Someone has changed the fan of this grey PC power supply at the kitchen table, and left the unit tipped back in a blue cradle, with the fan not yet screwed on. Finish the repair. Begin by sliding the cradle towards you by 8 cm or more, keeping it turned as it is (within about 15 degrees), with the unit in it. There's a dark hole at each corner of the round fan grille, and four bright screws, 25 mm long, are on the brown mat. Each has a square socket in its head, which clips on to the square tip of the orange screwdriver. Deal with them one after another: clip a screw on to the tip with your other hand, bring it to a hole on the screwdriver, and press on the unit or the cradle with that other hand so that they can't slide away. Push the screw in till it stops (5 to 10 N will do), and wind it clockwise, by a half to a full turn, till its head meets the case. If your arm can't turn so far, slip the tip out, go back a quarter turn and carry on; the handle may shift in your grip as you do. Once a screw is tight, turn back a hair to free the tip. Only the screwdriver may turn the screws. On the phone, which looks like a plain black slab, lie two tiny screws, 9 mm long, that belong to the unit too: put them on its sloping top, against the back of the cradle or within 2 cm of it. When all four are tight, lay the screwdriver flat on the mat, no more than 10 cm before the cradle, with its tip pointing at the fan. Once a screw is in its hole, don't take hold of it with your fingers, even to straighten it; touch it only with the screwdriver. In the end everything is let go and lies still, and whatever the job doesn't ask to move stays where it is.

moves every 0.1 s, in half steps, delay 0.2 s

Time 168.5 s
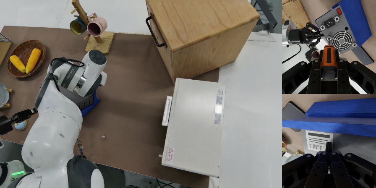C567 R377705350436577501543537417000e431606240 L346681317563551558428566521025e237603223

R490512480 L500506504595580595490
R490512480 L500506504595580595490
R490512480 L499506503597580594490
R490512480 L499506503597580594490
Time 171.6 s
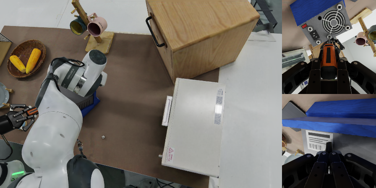C567 R377705350436577501543537418000e431606241 L347680317563552558455464581025e238603222

R501512493 L462490477502502506490
R501512493 L462488475504504509490
R501512493 L461488473506506508490
R514492498 L466472469498498501490e482530434
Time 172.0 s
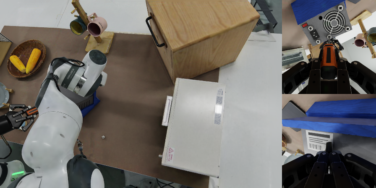C567 R377705350436577501543537418000e431606241 L346679316563552558455464582025e237603221

R526470505 L467458462493492494490
R533464497504488500531 L469436456486486486490
R539458495513480499531 L471422451482482482490
R535458496515480500530 L476430458485484485490
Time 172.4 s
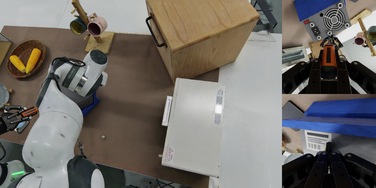C567 R379705349435576499544537418001e431606240 L344674313563552557452468582025e236606214

R540458486522476500516 L480426456483482481490
R542460476526470500500 L482424456480480478490
R540464475523474499500 L484438461482484482490
R543464467525472498500 L486430460481482480490
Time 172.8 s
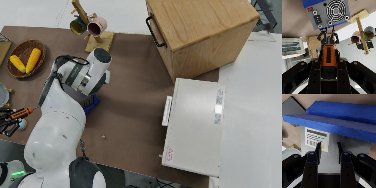C567 R382703348434576499553545428031e432605239 L343663308564551558444479580025e238611204

R547464461528470499500 L487426458478480479490
R541466464525474498500 L489438461482482482490
R546464459527472498500 L489438463482482482490e504524468
R548464454530466499500 L491440463482484482490e475510493
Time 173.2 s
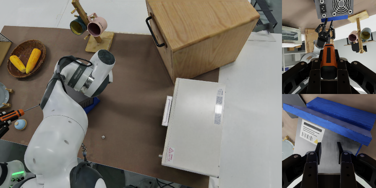C567 R386702344434575499562553443031e434604236 L342652303564550558436492577025e241615197

R552464448534462499500 L492458469455466460490
R555466445537460500500 L498474473431450438490
R553468444539460499500 L497492482412438422490
R550470443539460499500 L491504489400430416490
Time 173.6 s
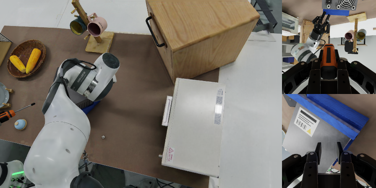C567 R391701339433575498570562463031e435602231 L342644300565547560427517566025e240616195

R546472442539460499500 L488508492398428414490
R545476441540458499500 L490510491395428413490
R542478439540458499500 L492508490394426410490
R540480440540458499500 L492508490393426408490
